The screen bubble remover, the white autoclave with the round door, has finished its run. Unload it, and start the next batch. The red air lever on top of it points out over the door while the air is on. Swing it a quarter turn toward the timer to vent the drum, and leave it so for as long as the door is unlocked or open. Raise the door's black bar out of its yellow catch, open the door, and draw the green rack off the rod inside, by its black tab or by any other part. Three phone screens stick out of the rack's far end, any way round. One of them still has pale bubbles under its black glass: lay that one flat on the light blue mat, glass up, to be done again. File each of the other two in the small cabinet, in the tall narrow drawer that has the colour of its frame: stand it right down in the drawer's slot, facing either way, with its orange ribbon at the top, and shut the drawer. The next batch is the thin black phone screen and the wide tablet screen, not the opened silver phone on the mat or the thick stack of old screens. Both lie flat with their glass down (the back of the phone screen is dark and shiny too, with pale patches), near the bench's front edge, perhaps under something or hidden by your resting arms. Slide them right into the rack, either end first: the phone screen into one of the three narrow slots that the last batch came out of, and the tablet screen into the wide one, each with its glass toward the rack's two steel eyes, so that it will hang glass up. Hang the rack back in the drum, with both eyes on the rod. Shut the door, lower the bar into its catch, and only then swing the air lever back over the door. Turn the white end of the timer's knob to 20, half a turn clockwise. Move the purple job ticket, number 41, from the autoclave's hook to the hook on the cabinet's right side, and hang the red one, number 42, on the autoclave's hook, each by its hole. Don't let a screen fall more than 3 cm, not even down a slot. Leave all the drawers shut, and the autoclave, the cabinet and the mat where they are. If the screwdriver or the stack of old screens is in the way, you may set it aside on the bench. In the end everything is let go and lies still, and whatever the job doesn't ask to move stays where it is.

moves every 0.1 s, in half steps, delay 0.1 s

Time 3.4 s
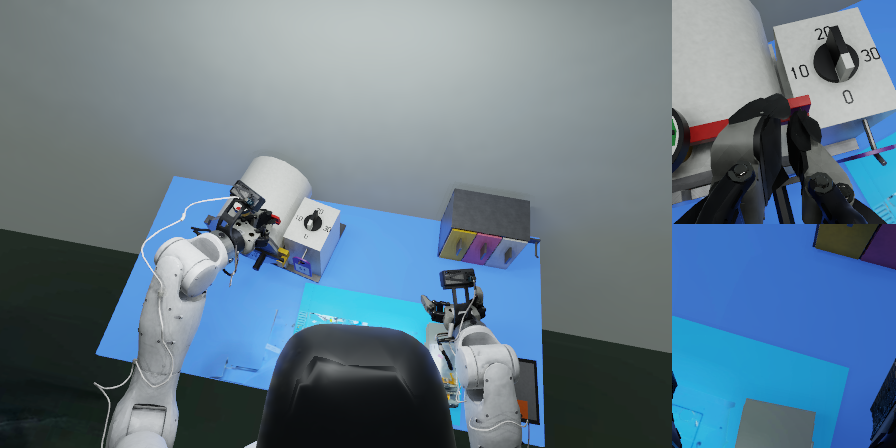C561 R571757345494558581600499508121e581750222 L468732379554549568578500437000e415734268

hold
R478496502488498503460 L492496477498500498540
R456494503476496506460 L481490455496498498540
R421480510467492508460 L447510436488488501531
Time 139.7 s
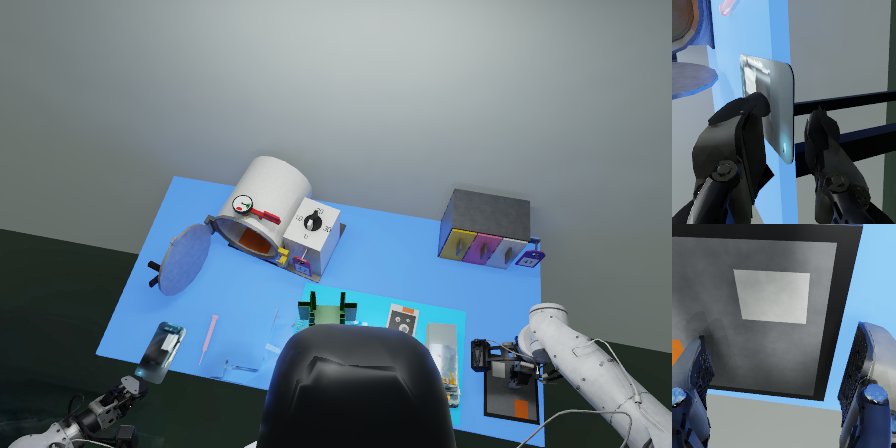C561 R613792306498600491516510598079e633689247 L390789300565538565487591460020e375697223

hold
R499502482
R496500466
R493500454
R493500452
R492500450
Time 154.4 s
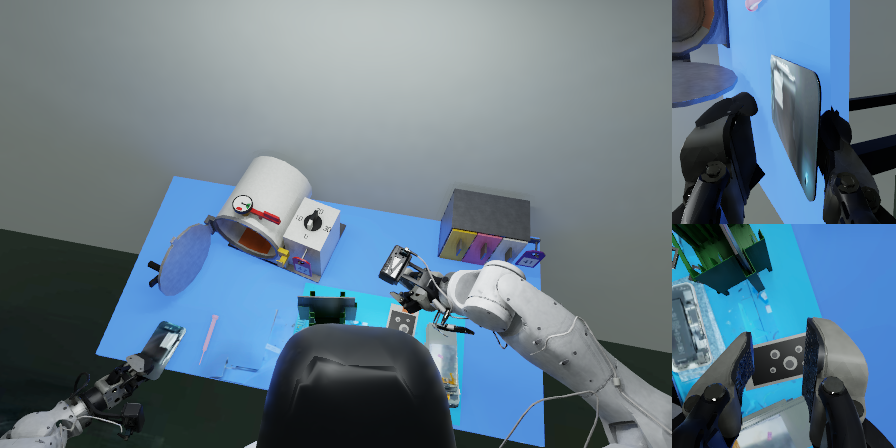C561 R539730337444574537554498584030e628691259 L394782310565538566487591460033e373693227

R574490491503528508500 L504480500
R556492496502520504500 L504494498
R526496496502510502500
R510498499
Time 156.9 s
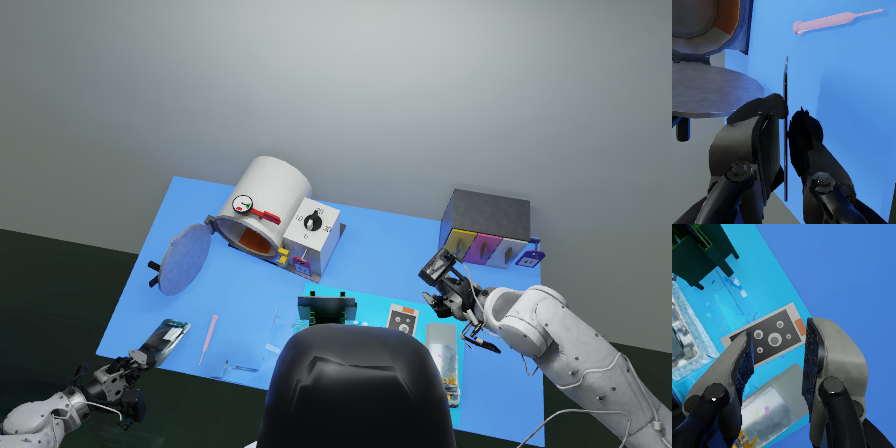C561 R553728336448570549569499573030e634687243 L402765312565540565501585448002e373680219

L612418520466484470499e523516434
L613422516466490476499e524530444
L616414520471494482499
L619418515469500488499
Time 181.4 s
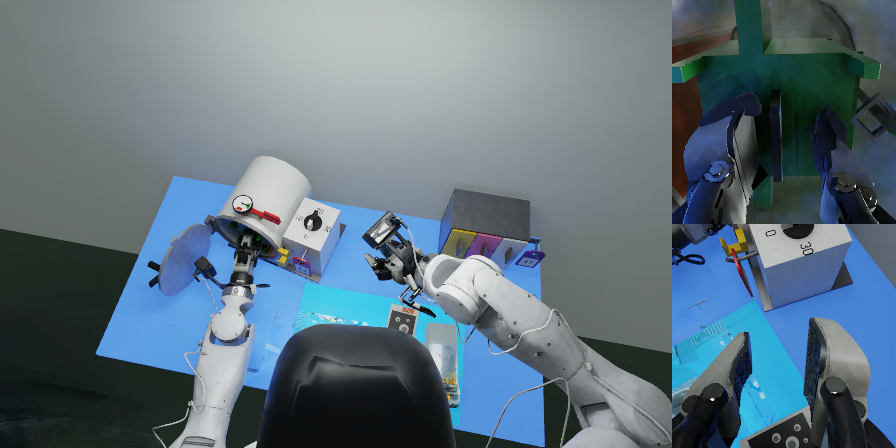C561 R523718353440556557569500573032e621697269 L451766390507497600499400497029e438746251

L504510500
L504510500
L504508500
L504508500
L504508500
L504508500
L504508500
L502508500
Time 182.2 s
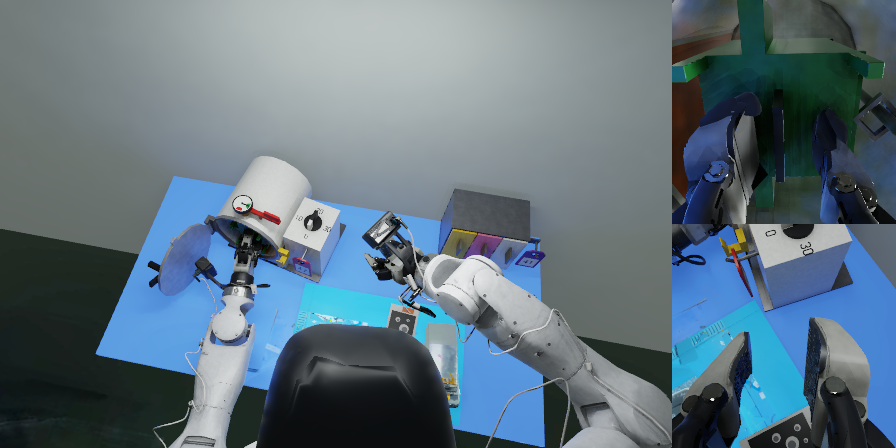C561 R523718353440556557569500573032e621697269 L451766390507497600499400498029e439746251

L502506500
hold
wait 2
L500502474
L498502448
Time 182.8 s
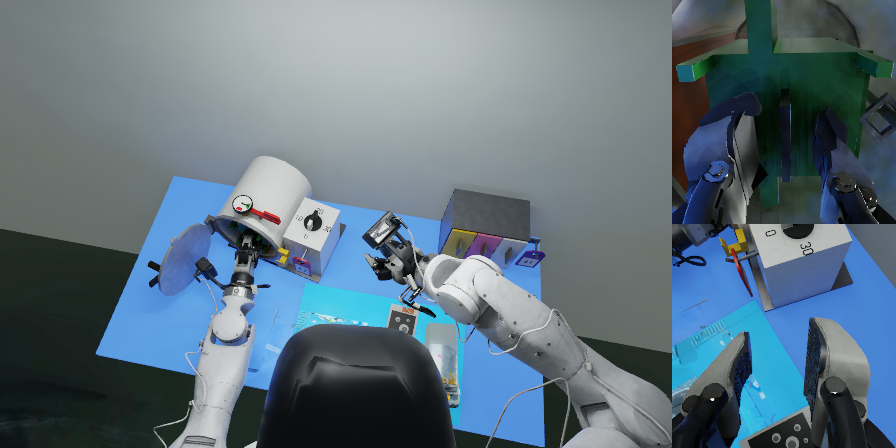C561 R523718353440556557569500573032e621697269 L451767389507498600499400498029e438746249

L490500423498502502500
L483494409496504502500
L464472398492510503500
L450454393490516505500
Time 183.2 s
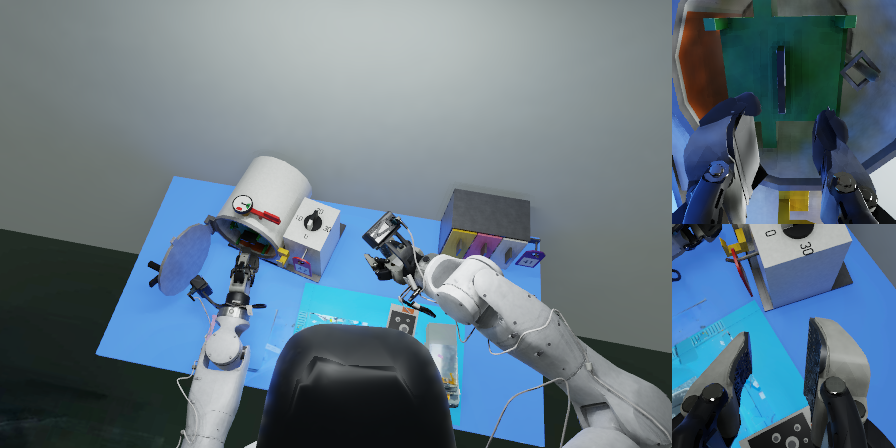C561 R523718353440556557569500573032e621697269 L450766374510501600500400501029e435746234

L430440397490518507500
L425444401488518505500e437462404
L411444414488518505500e436458422
L400446423488518503500
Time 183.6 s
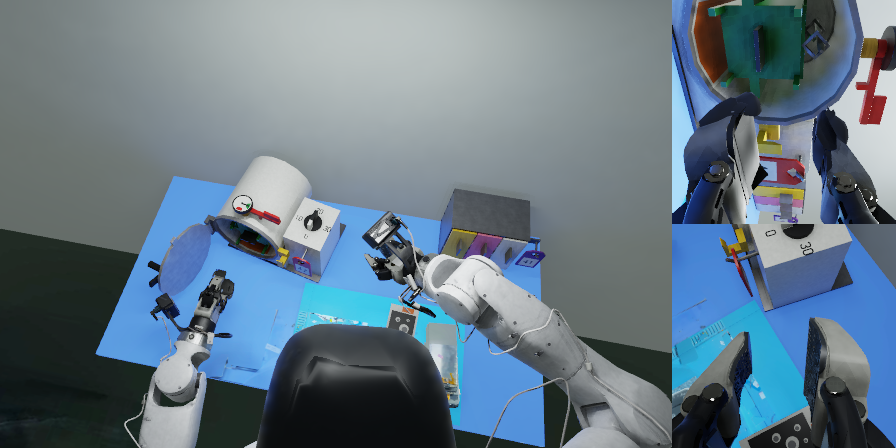C561 R523718353440556557569500573032e621697269 L437755354523509597502400509029e422741215

L387450440488520503500
L380456453486520503500
L370464473484522505500
L365474490480526505500
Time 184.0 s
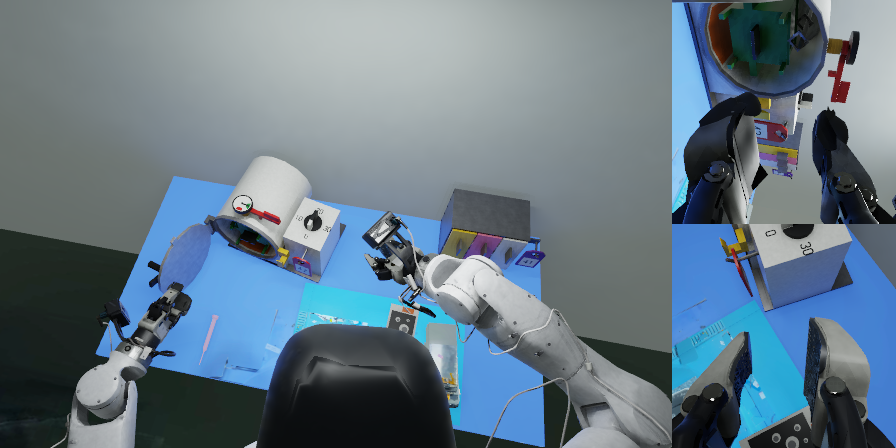C561 R523718353440556557569500573032e621697269 L416746342539518590504402518030e405731210

L375494523473534508500e393442596
L387508548469540510500e392428642
L430520563469536512500
L467532567469532514500
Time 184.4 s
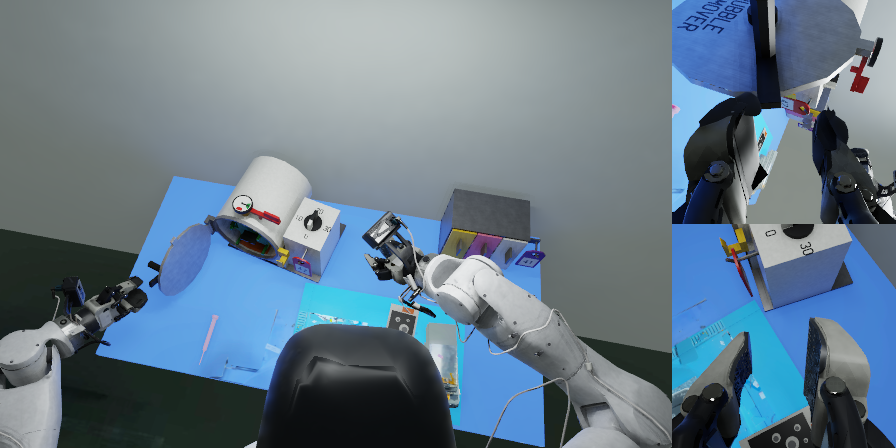C561 R523718353440556557569500573032e621697269 L394746346559537572515408535030e386719229

L496532552475528512500
L499520544483518509500
L502508526492508505500
L501496512
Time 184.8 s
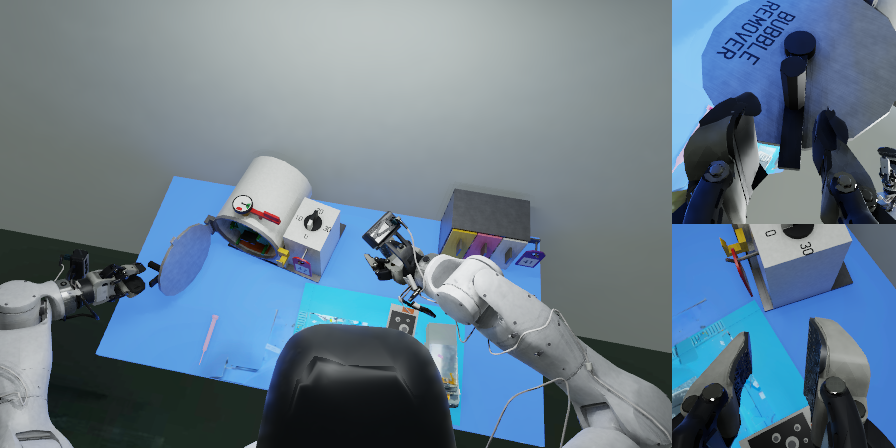C561 R523718353440556557569500573032e621697269 L393752355566552554529416546030e381711251

hold
hold
hold
L517512511498502500513
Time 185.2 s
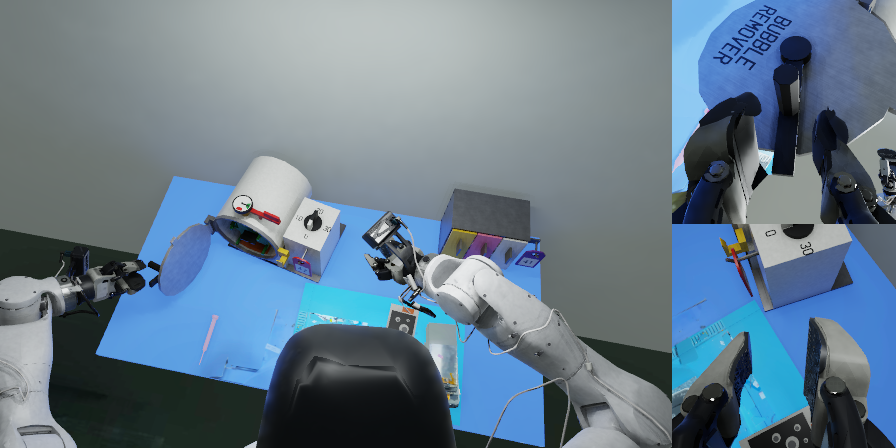C561 R523718353440556557569500573032e621697269 L393752356566552554529416546030e382710253

L532524524498502502513
L538528531498500500508
L536524529
L521514516
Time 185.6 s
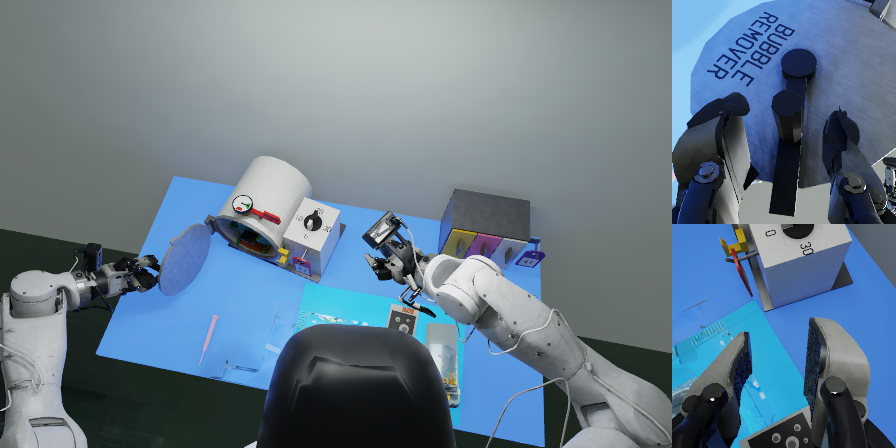C561 R523718353440556557569500573032e621697269 L399757361566553552530417547042e384713256

L506504506
hold
hold
L500500500500500502494
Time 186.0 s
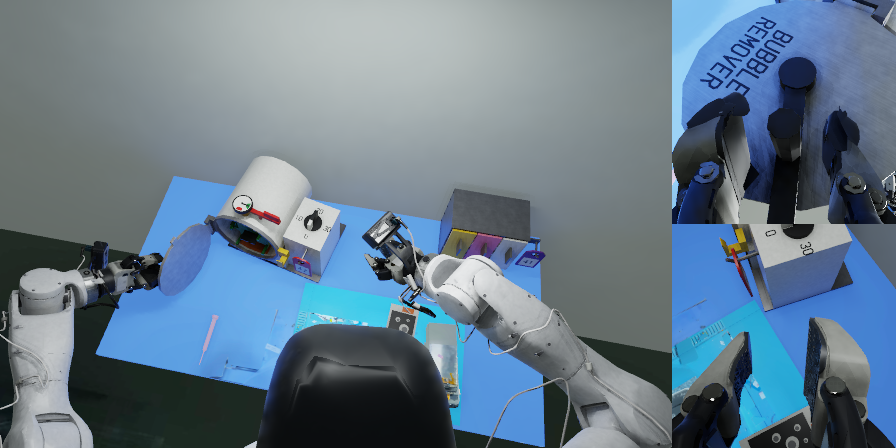C561 R523718353440556557569500573032e621697269 L400758362566553552530417547042e385713258

L500500500500500502494
L500500500500500500488
L498500498500500500488
L498500498500500500488
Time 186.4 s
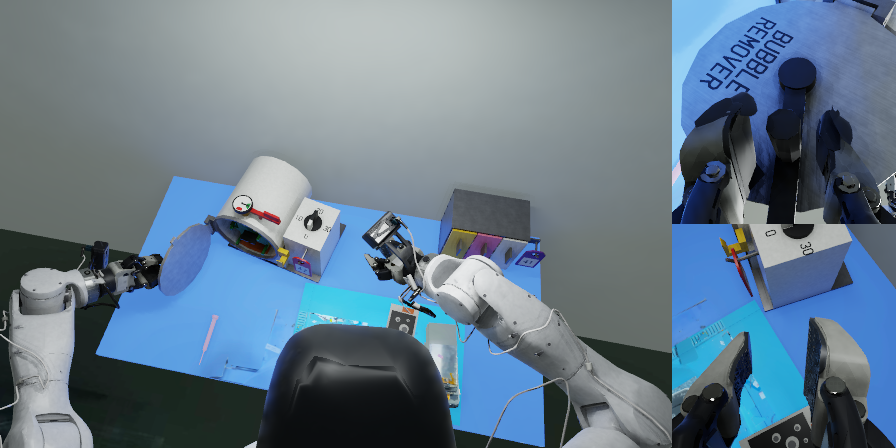C561 R523718353440556557569500573032e621697269 L400758362566553553530417547031e385713258

L500500500500500500488
L500498500500500500489
L498498500500500500493
hold
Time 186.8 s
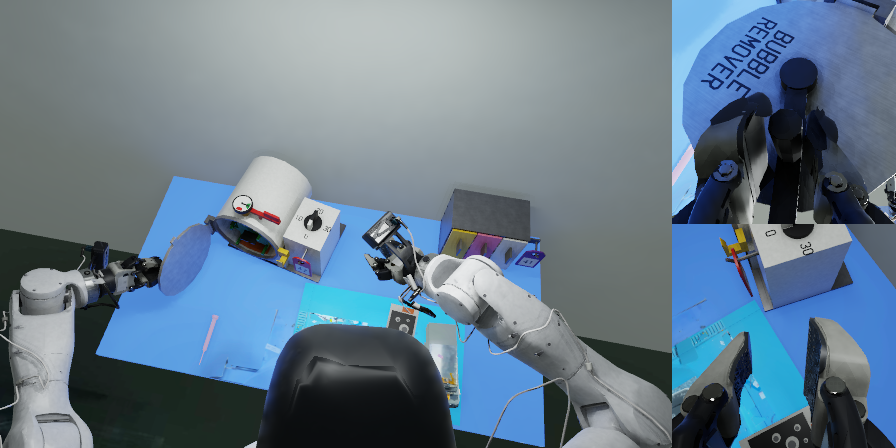C561 R523718353440556557569500573032e621697269 L400758362566553552530417547018e385714257

hold
hold
L500498500500500500506
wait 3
L519500485502490496500
L538502471505480490500
L565506455503476488500
L581506452499474486500
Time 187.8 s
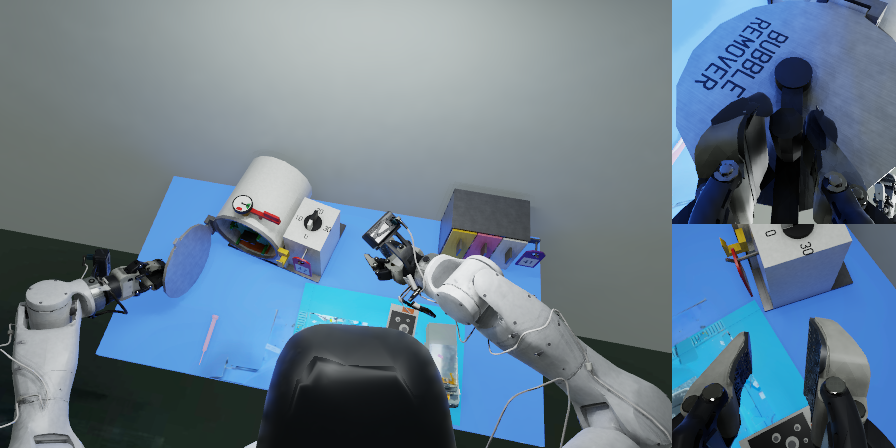C561 R523718353440556557569500573032e621697269 L404758360562550561521415548018e385717247

L595504459499472486500
L596502469501470486500
L597500481503470486500
L597498489503470486500
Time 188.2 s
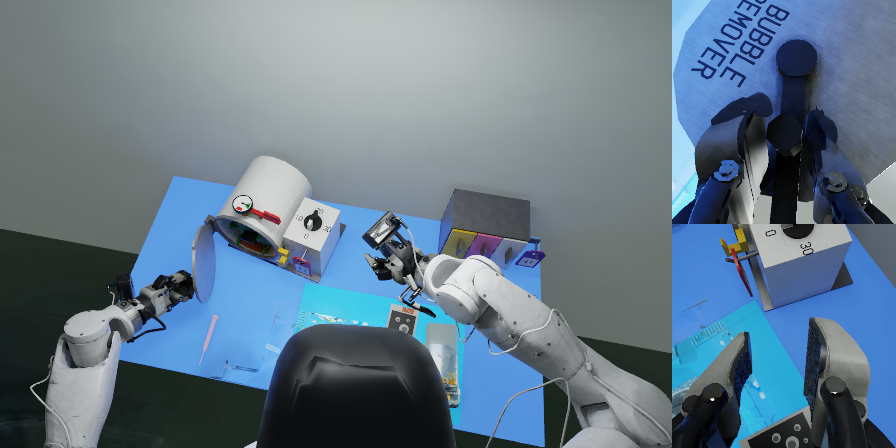C561 R523718353440556557569500573032e621697269 L420758354550545574502414551018e394728230

L596496503505470486500e608568466
L599496511507472485500e617562479
L598496523507470485500
L595494531507470485500
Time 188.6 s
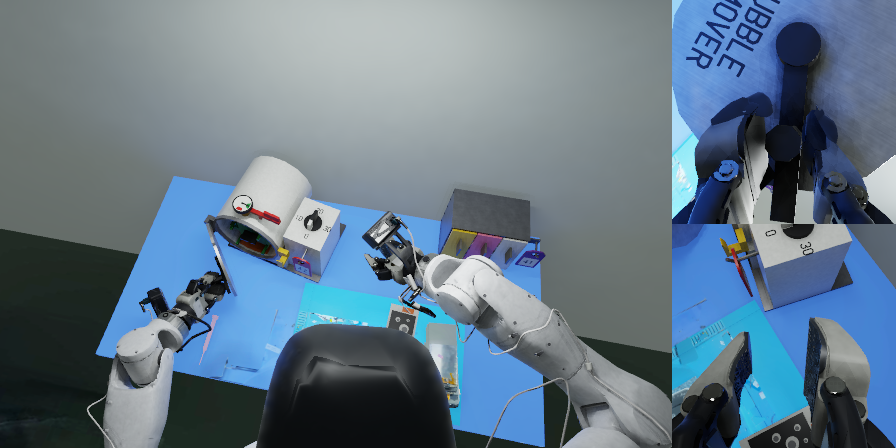C561 R523718353440556557569500573032e621697269 L437759356534539586484413546018e415740224

L587494542509472487500
L582494546511472489500
L565494543509478491500
L549496535505484492500
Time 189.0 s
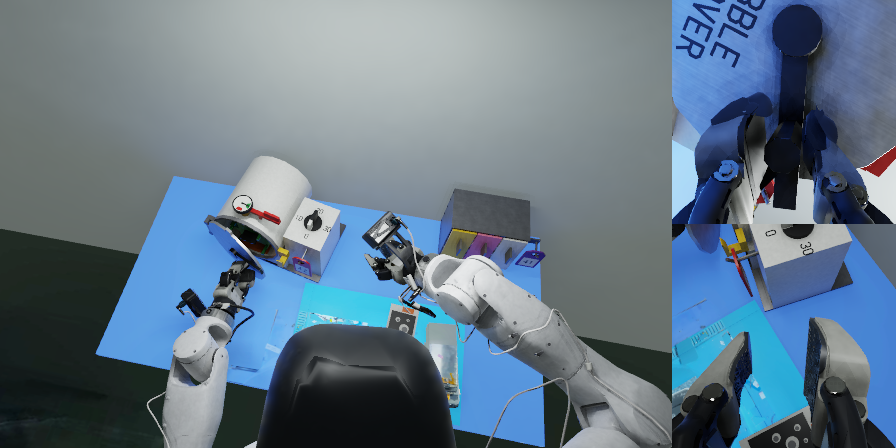C561 R523718353440556557569500573032e621697269 L451758364517531593470411535018e434746226

L538496529506488494500
L534496528506490496500
L525504516509496509500
L518510505512500523500
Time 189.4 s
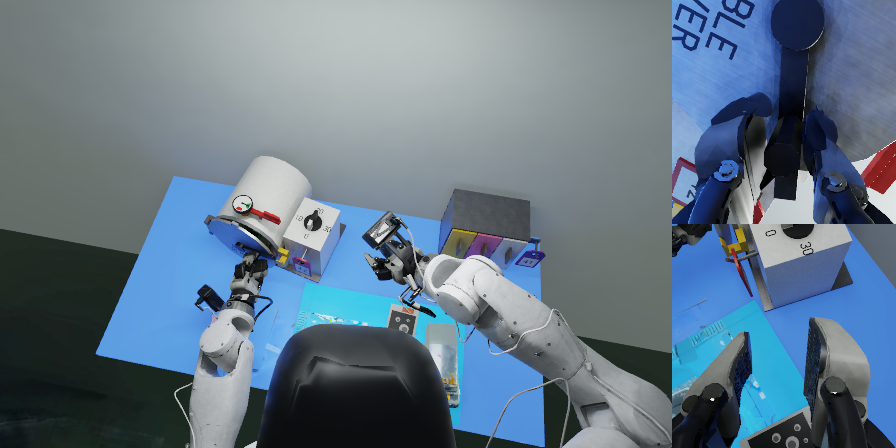C561 R523718353440556557569500573032e621697269 L457758370508527596466410528018e442747230

L514520497512502533500e492500495
L512524495515502539500e490500495
L510526495515502537500
L508528497513502535500
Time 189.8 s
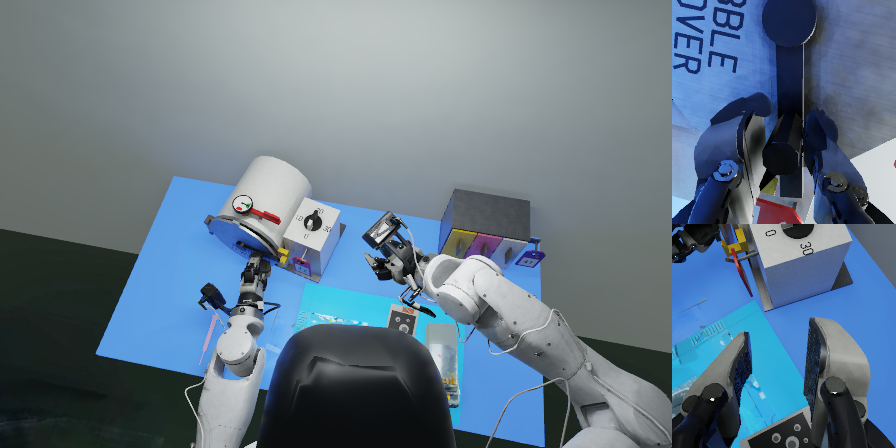C561 R523718353440556557569500573032e621697269 L458761370502517599489402517018e441747230

L508530497508502531500
L508536495506502528500
L508536493499502516500
L508536493492502505500
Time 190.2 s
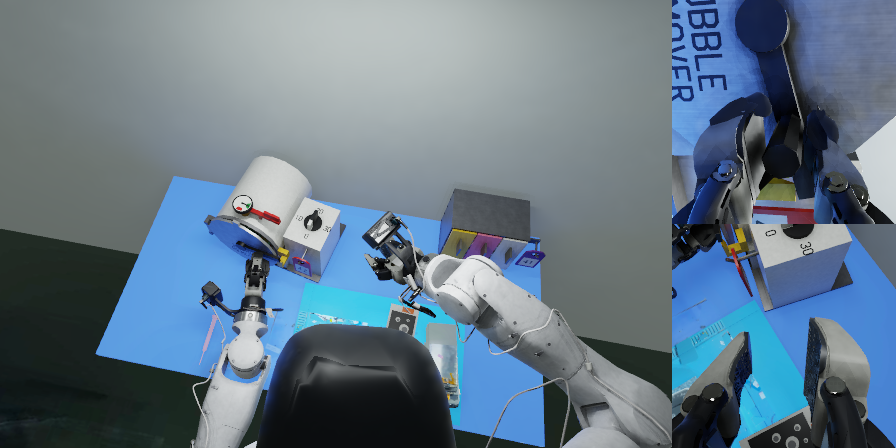C561 R523718353440556557569500573032e621697269 L458761371499506600509401506019e438747231

L507536491490502501500
L507536491490502501500
L507536491490502501500
L507536491490502501500
L507536491490502501500
L507536491490502501500
L507536491490502501500
L507536491490502501500
L507536491490502501500
L507536491490502501500
L507536491490502501500
L507536491490502501522
L507536491490502501522
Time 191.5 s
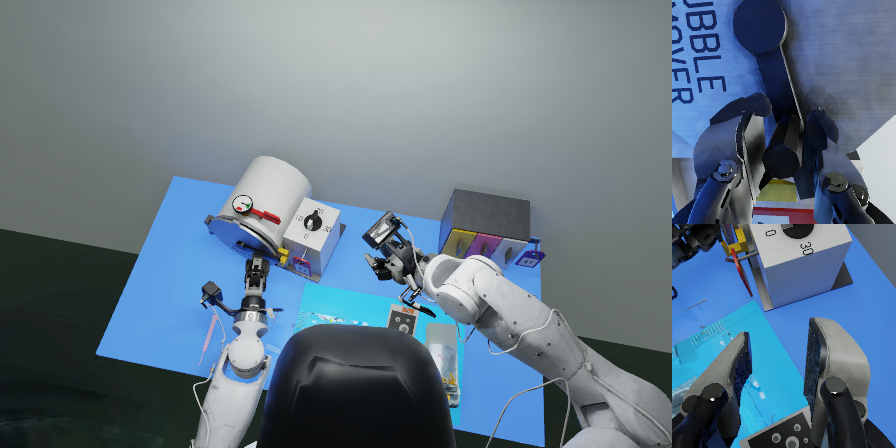C561 R523718353440556557569500573032e621697269 L458761371499506600510401506022e438747231

L508530493492502501514
L508518495
L508516495
L508516495
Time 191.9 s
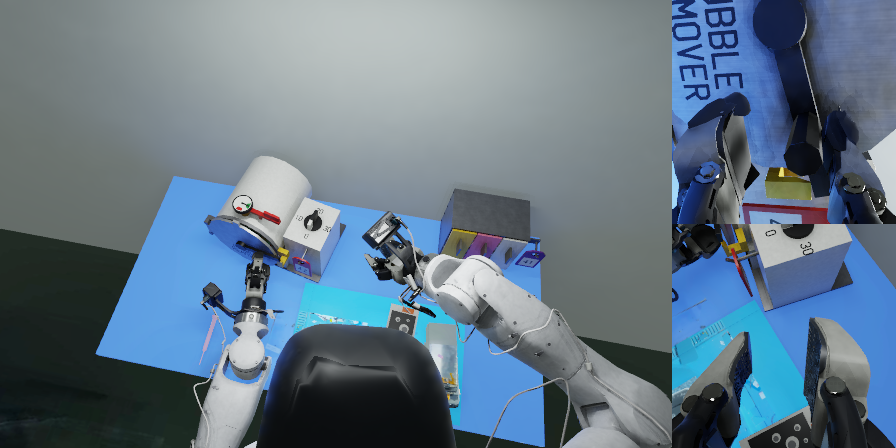C561 R523718353440556557569500573032e621697269 L458763371499508600510401508041e438747231

L508516495
L508516495
L508516495
L508516495
L508516495
L508516495
L508516495
L508516495
L508516495
L508516495
L508516495
L508516495
L508516495
L508516495
L508504495
L508490495
L506488494495502486500
L500488496494502476500
L494494496490504473500
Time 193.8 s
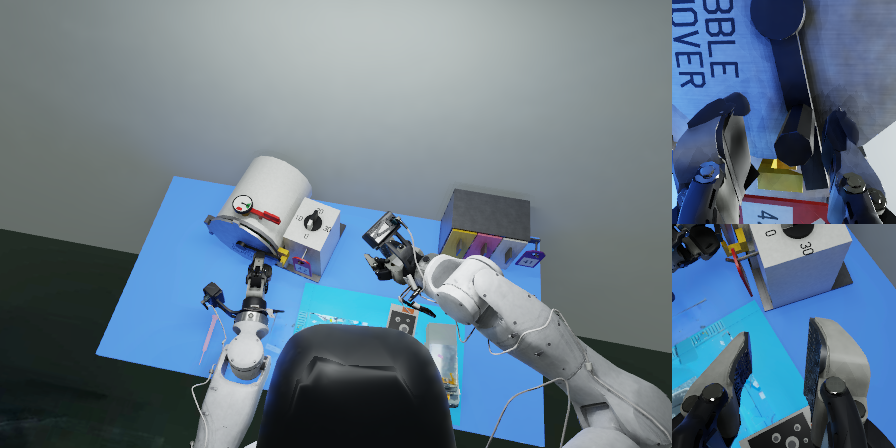C561 R523718353440556557569500573032e621697269 L460762370501512599505401512041e438747230

L494492498490504469500
L492492499492502473500
L496494498494502478500
L498498498497500490500
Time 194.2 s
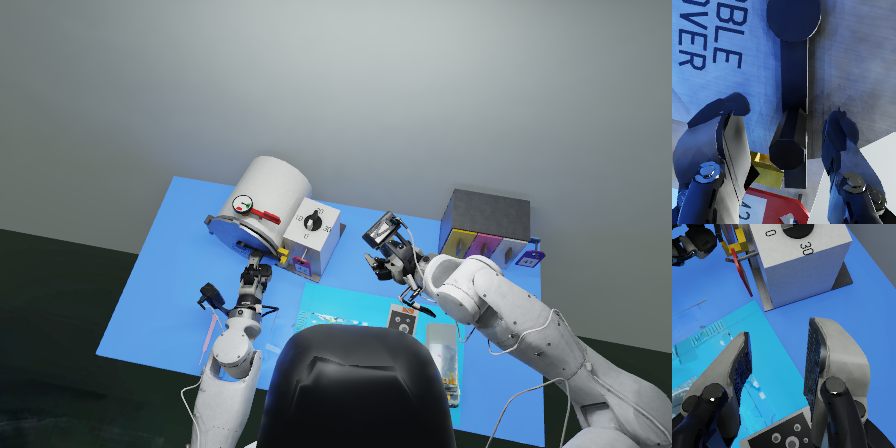C561 R523718353440556557569500573032e621697269 L459761369507518598486403519041e439747229

hold
hold
hold
L500500498500500498494
L500500498500500500494
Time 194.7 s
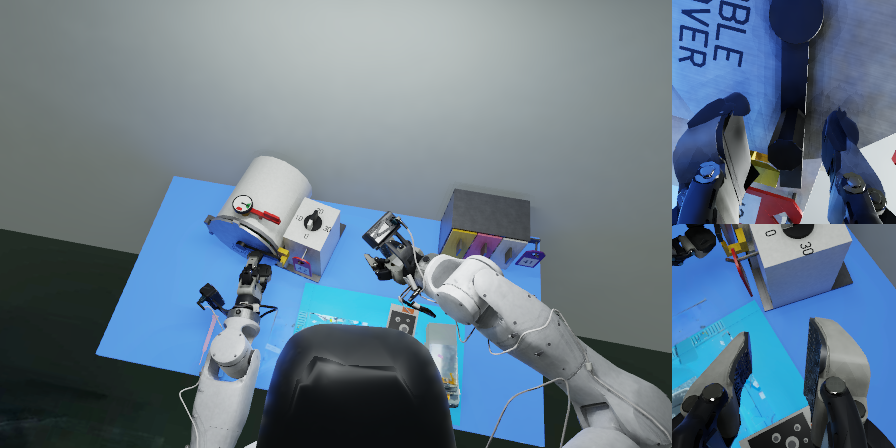C561 R523718353440556557569500573032e621697269 L458761369508518598483403519040e439747229

L500500500500500500488
L500498500500500500488
L500498500500500500488
L500498500500500500488
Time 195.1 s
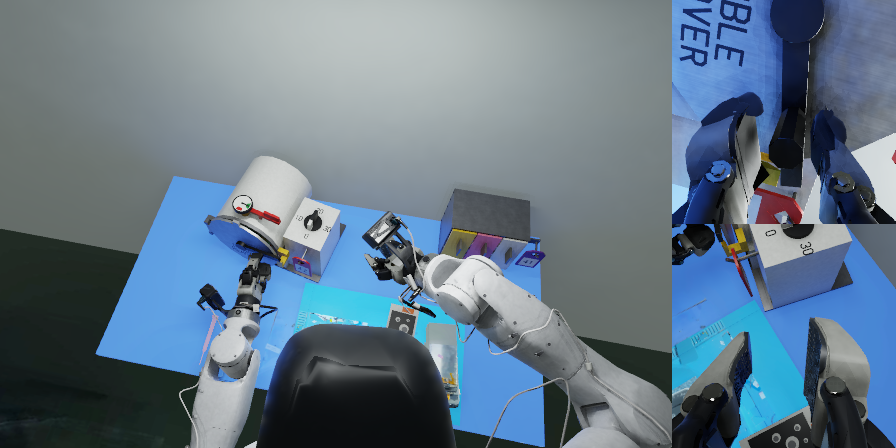C561 R523718353440556557569500573032e621697269 L459761369508518598483403519026e439747229

L500500500500500500488
L500500500500500500492
L500502500500500500495
L500502500500500500495
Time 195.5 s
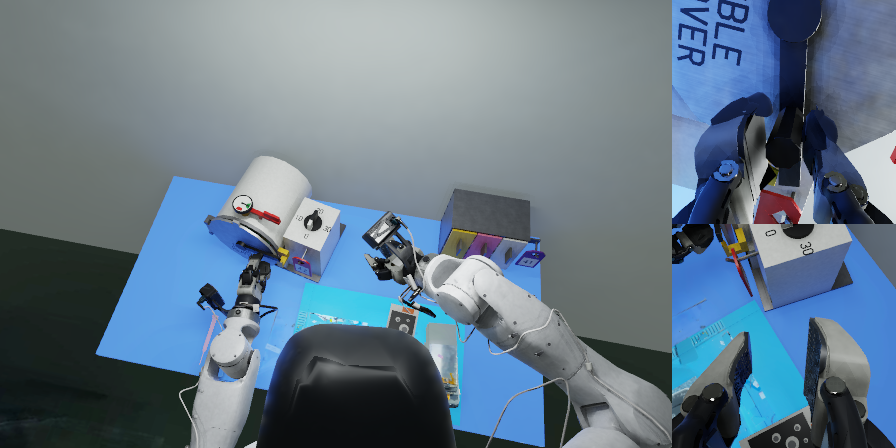C561 R523718353440556557569500573032e621697269 L459761369508518598483403519018e439747229

L500502500500500500495
L500502500500500500505
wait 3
L498498500495500492500
L496492500493500486500
L498492504495496488500
L500492506497494492500
L503494510498492494500
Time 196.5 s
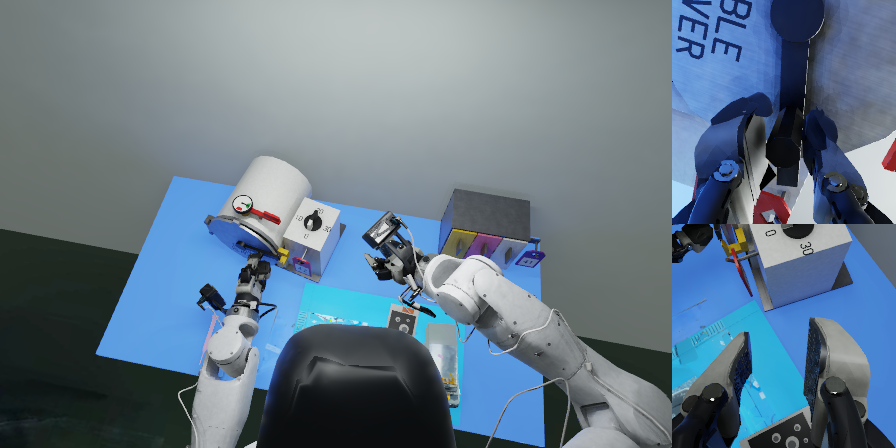C561 R523718353440556557569500573032e621697269 L459760369508521598476405522018e441747229

L505496512498492498500
L503498508
hold
hold
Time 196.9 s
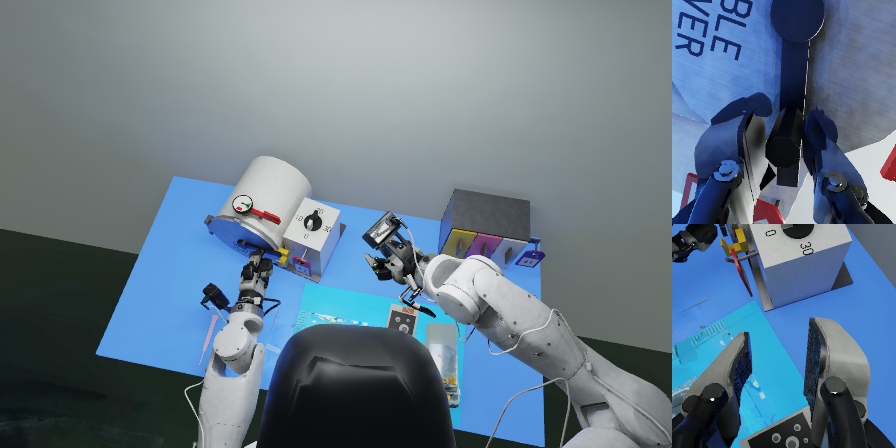C561 R523718353440556557569500573032e621697269 L459759371505522597474406522018e444747231

hold
L500504500507498512500
L502510500512498523500
L502518500512500531500
L502522500512502533500
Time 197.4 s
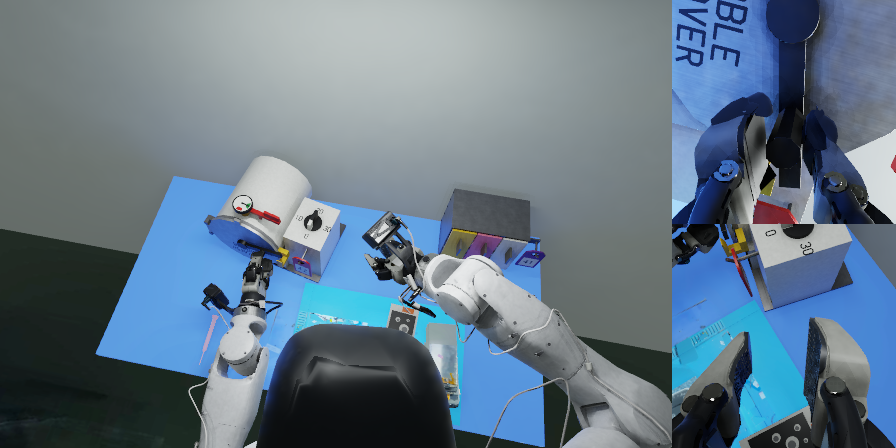C561 R523718353440556557569500573032e621697269 L460761371501516599487402516018e442747231

L502520500512502531500
L500516500510500527500
L500510500505500514500
L500504500
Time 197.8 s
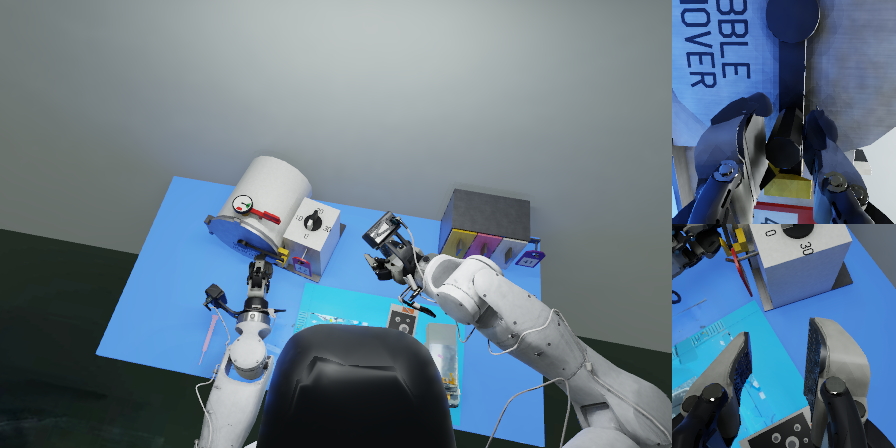C561 R523718353440556557569500573032e621697269 L460764371499508600504400509018e440747231

hold
hold
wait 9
L500504500500500500523
L500504500500500500523
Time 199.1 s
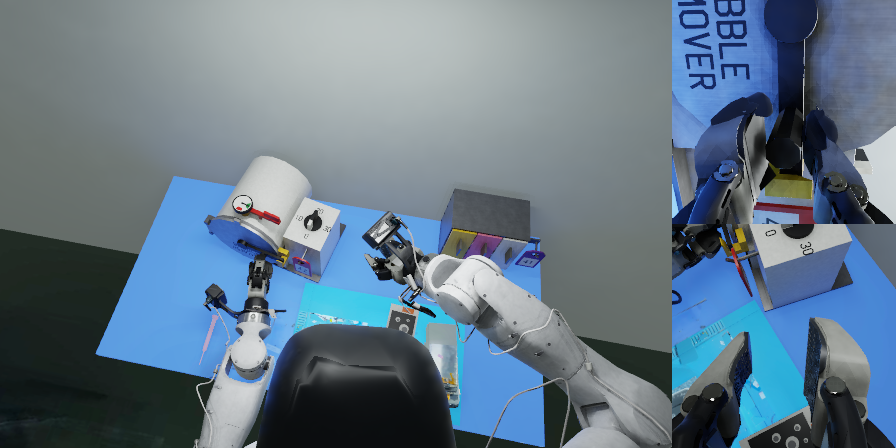C561 R523718353440556557569500573032e621697269 L460764371499508600505400508021e440747232

L500500500500500500516
hold
hold
hold
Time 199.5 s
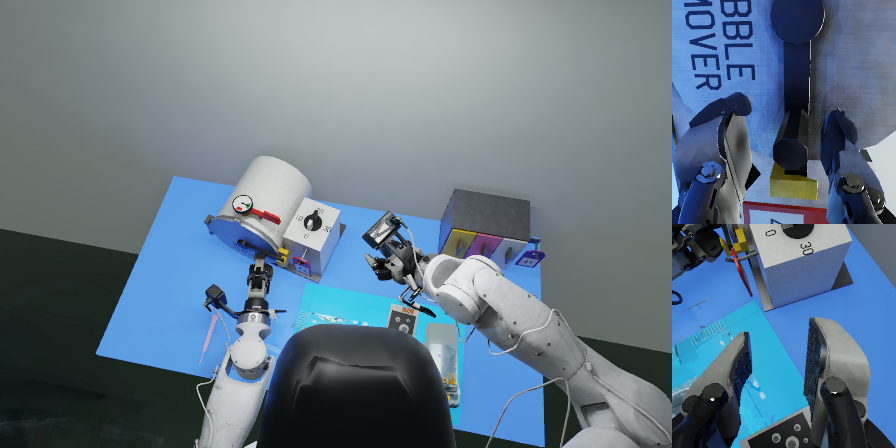C561 R523718353440556557569500573032e620698270 L460765371499508600505400508039e439747231

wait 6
R479502516500500498468 L500500478
R456506531500502498468 L499498458
R428510551498504498481 L493498436
R410514565496504496500 L488494425500500502500
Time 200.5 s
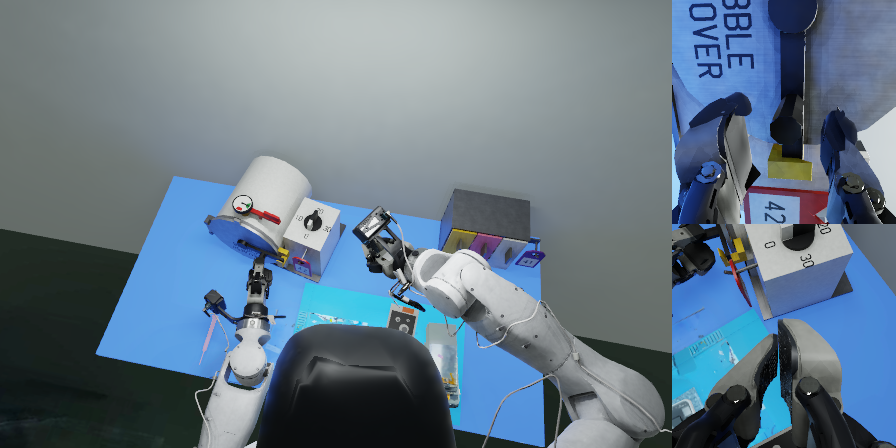C561 R517719358441557557570500572000e615698276 L459764366499508600504400508039e438746227

R395514572496504496500 L453488431502502502500
R391514578496506496500 L422482444504504502500
R391514578496506496500e371502568 L407482461502500502500
R392514580496506494500e362498554 L418488470498498500500
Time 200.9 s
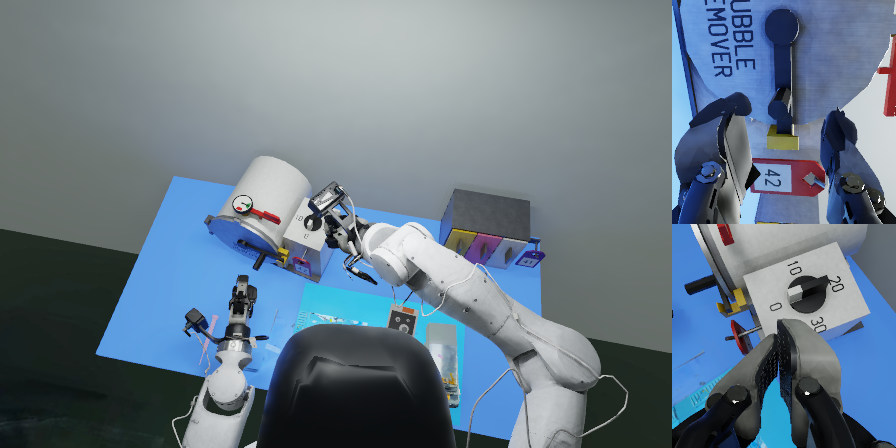C561 R494722375446560558573499569000e591698292 L447760353501506600505400506039e431743214

R397514572496506496500 L436492479e488486471
R407512567496506496500 L451496484496498502500e494490478
R432508553 L473498490
R451506540498504498500 L490498497
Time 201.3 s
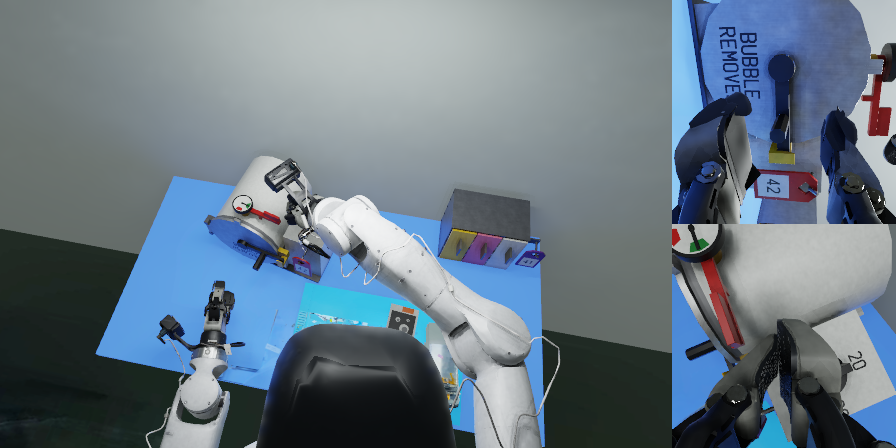C561 R475724388449563558575500567000e568695299 L437759350499508600505400508039e428740209

R478504522
R492500507
hold
hold
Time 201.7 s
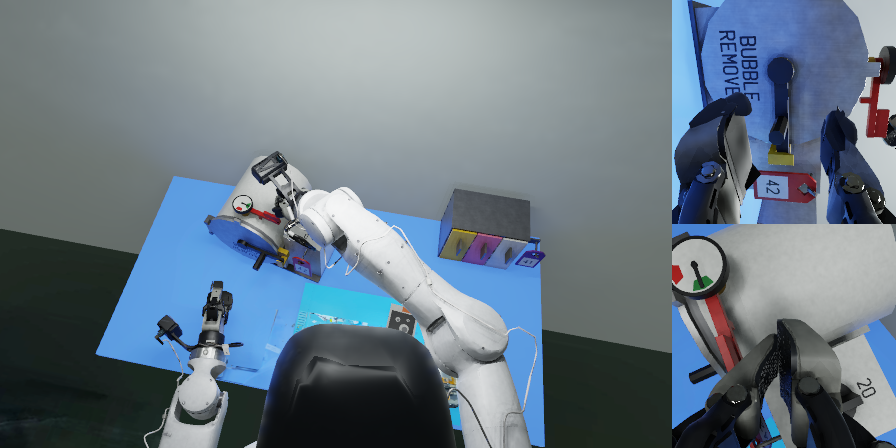C561 R472725391450564558576500565000e560694300 L437759350499508600505400508039e427740209

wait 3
R498520496502500500500
R493542490502498502500
R488544471500500500500
R485530459500504500500
R476510452500504500500
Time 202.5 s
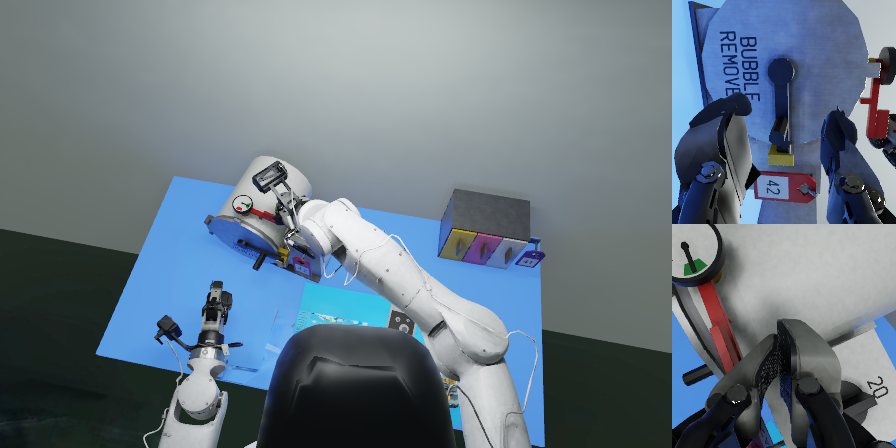C561 R471730388450563560577499564000e562697299 L437759350499508600505400508039e427740209

R474506450498506500500
R470508450498508500500
R464508452498508500500
R459508455498506500500
